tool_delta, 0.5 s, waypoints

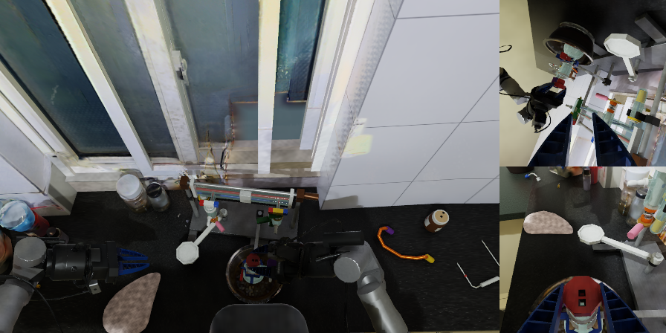R -5 1127 277, -87 48 12, 13 0 99, 38. L -305 1086 268, 86 50 13, -36 39 84, 20. Camera 1316, -1 89 45, 100 2 0

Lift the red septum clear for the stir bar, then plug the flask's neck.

R493499505500498501462 L500500500500500500501
